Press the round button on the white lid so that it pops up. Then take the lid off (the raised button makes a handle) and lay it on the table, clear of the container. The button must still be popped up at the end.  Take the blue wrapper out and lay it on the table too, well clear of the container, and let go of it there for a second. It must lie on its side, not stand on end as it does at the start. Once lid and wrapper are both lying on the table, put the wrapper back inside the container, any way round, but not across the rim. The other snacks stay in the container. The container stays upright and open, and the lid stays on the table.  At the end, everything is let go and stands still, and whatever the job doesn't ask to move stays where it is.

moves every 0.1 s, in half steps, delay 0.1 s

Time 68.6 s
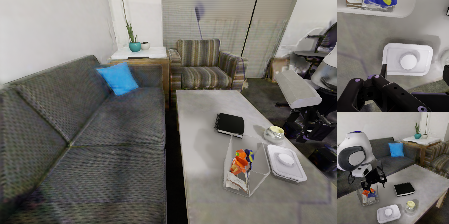C533 R597577333507598516530482594082e601417271

R403500499519498498500
R404504501519498498500
R431508506514498499500
R441522508514498499500
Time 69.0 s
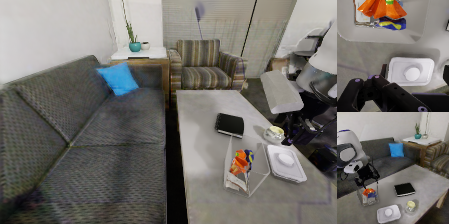C533 R585575330508597521529478593082e591417266

R453532514513498500500
R458538518513498500500
R456542519513498500500
R456540524513498500500
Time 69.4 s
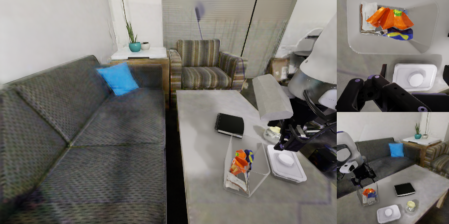C533 R580577327509597523528475593082e584419262

R458534528511498501500
R465532530511496501500
R473532531510496503500
R478534530508498501500
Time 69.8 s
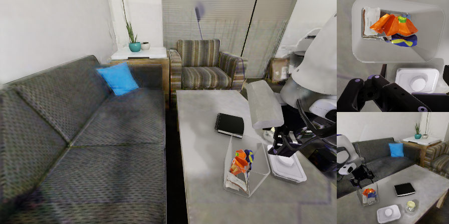C533 R577580326510596525528474592082e580422261

R479536529508498501500
R478538527508498501500
R478532527510498503500
R478526527510498503500
